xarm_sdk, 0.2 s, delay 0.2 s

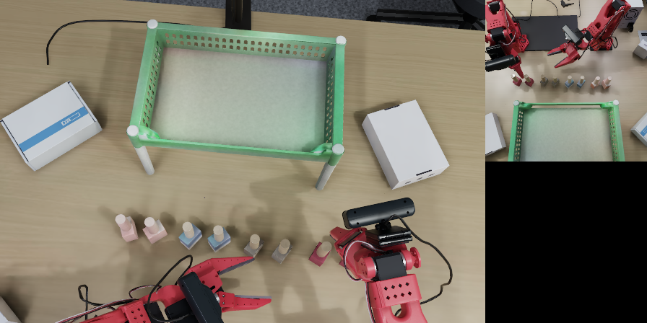R 160 -147 106, 24 6 -97, -74 -63 -23, 41. L 124 -13 93, 52 -79 -31, 85 53 7, 53. Camera 4 7 831, 36 1 -93, 6 -100 2
right.set_servo_cartesian([159.8, -147.3, 105.6, -166.9, -6.2, -51.1])
right.set_gripper_position(300)
left.set_servo_cartesian([123.5, -12.6, 93.3, 167.4, 71.3, 109.9])
left.set_gripper_position(393)

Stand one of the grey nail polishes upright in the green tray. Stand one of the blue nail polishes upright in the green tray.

right.set_servo_cartesian([158.1, -114.6, 110.1, -159.3, -28.5, -15.0])
right.set_gripper_position(305)
left.set_servo_cartesian([129.4, 48.1, 113.1, 168.7, 68.8, 121.6])
left.set_gripper_position(394)
